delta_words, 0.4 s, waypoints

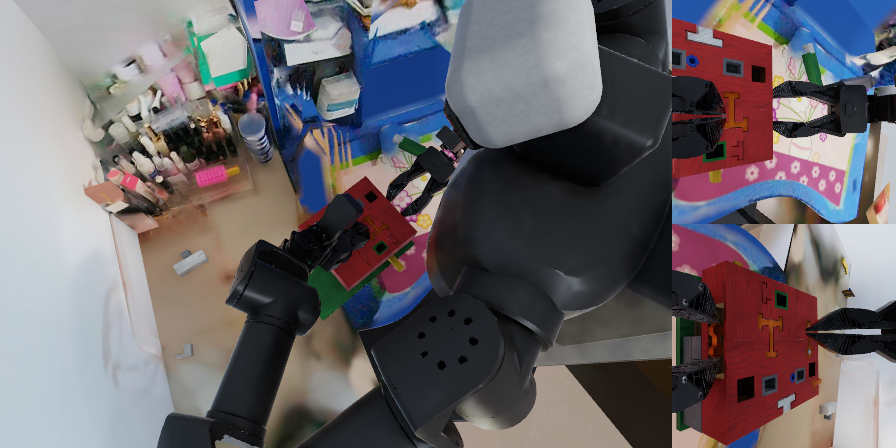R 136 923 375, -67 50 -54, -63 0 78, 35. L 60 860 301, 55 70 46, 64 0 -77, 0. Camera 1000, 0 94 34, 100 0 0

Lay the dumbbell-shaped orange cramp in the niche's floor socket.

R left 4 down 2 near 3 ccw 1 close 35 L left 1 tipaway 0
